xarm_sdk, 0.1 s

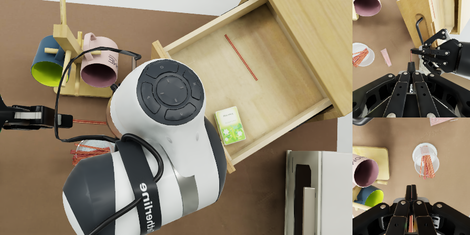R 604 -89 328, -2 20 -98, -100 -6 0, 3. L 597 -2 395, 3 -72 -69, 4 -69 72, 3. Camera 553 -140 1010, 10 -8 -99, 5 -99 9
right.set_servo_cartesian([604.1, -88.7, 328.0, 179.8, 11.7, -86.9])
right.set_gripper_position(30)
left.set_servo_cartesian([597.4, -1.5, 395.1, 133.9, 0.2, 2.7])
left.set_gripper_position(25)

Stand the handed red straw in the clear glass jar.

right.set_servo_cartesian([602.9, -87.0, 329.2, 179.8, 11.8, -86.8])
right.set_gripper_position(3)
left.set_servo_cartesian([598.2, -2.7, 394.3, 133.9, 0.4, 3.0])
left.set_gripper_position(3)
